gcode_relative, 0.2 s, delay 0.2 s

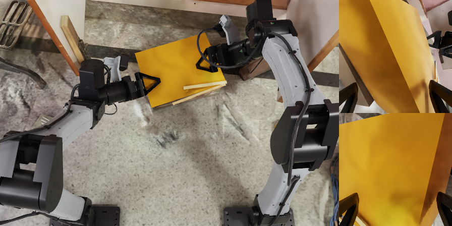R 430 -115 168, 18 62 -77, 45 -74 -49, 98. L 380 74 127, 45 -80 -40, -23 -53 82, 98. Camera -5 2 872, 36 1 -93, 1 -100 -1

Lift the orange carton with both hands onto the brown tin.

T1 G91 G1 X1.4 Y0.5 Z-0.6
T2 G91 G1 X1.7 Y-0.1 Z0.2 A0.0 B0.0 C0.0 S97.8
